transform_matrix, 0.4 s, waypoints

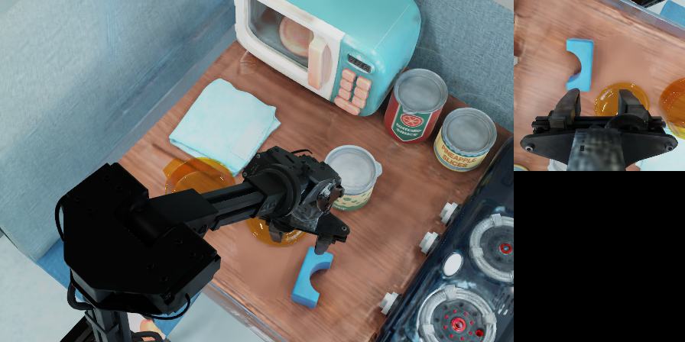R 259 -6 77, -1 1 -100, -41 91 1, 42. Camera 7 -158 900, 31 27 -91, 65 -76 0
matrix: -0.910 -0.415 -0.009 0.259 -0.415 0.910 0.005 -0.006 0.006 0.008 -1.000 0.077; gripper: 0.042

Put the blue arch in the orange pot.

matrix: -0.935 -0.355 0.004 0.247 -0.355 0.935 0.002 -0.031 -0.004 0.000 -1.000 0.054; gripper: 0.044
